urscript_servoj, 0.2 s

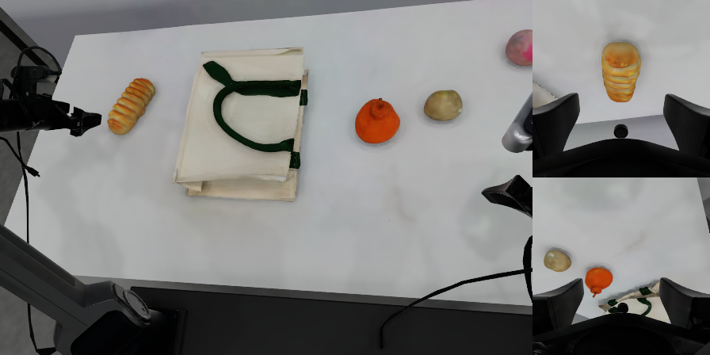R joints -2 76 -40 33 50 -74, 243 -211 212, 26 41 -87, -82 57 2, 87. L joints 45 125 -86 -48 50 96, 410 554 123, 55 -22 -80, 34 94 -2, 85. Camera -4 1 726, 40 21 -89, 9 -98 -18
servoj([-0.0379, 1.3239, -0.7057, 0.5802, 0.8722, -1.2912]) # right
rq_move(31) # right
servoj([0.7899, 2.1809, -1.5091, -0.8325, 0.8651, 1.6693]) # left
rq_move(36) # left

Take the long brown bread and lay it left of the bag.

rq_move(30) # right
servoj([0.7980, 2.1741, -1.5189, -0.8391, 0.8868, 1.6693]) # left
rq_move(34) # left
